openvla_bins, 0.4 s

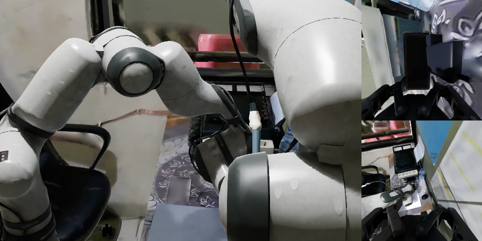R 242 -140 876, 17 60 78, 94 14 -31, 89. L 144 183 1370, 4 3 100, -9 100 -3, 75. Camera 828, 0 -89 -45

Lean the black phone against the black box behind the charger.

128 128 128 128 128 128 255 128 128 127 128 128 128 255
